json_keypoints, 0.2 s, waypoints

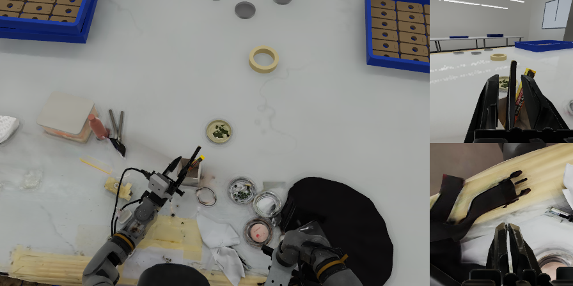R 137 -208 43, -27 8 -96, 33 94 -1, 3. L 391 68 107, 87 -47 15, -47 -88 -1, 23. Camera 39 -40 1030, 42 2 -91, 11 -99 2
{"right": {"points": [168.8, -218.1, 158.4, 133.1, -219.2, 43.2, 140.8, -197.4, 42.9]}, "left": {"points": [286.1, 123.4, 88.9, 380.5, 48.4, 107.1, 400.9, 86.8, 107.4]}}

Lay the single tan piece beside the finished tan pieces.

{"right": {"points": [169.8, -210.8, 159.2, 133.8, -210.8, 44.2, 140.6, -191.3, 44.0]}, "left": {"points": [274.2, 127.0, 102.3, 369.0, 51.8, 117.9, 389.6, 90.3, 117.7]}}
